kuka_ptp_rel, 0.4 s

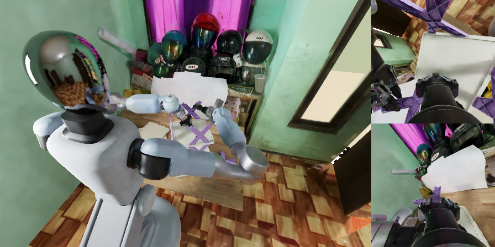R joints -8 25 -28 92 108 -26 -6, 641 -200 475, 67 65 -37, 36 -72 -59, 31. L joints -16 -84 55 -80 17 27 60, 547 -202 359, 36 -36 -86, -59 62 -51, 0. Camera -278 -390 1134, 72 21 -66, 28 -96 0

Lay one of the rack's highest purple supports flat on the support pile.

R: PTP_REL {A1 1.00, A2 -0.50, A3 0.61, A4 0.86, A5 1.20, A6 -1.39, A7 1.41}
R: GRIP(0.0)
L: PTP_REL {A1 0.17, A2 -0.02, A3 -0.28, A4 0.05, A5 0.20, A6 -0.10, A7 0.18}
